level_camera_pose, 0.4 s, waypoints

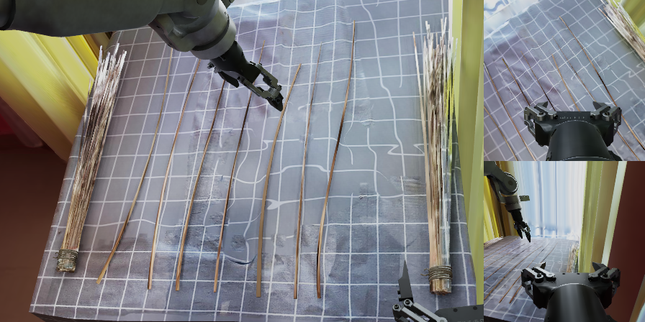R 65 692 301, -1 25 97, 100 -2 1, 102. L -178 773 657, 15 98 13, 74 -2 -68, 101. Camera 869, -22 80 55, 97 26 0
R516673325499525597600498501102 L455693414515598513574498432101

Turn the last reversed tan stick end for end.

L425677413517598510536503407102
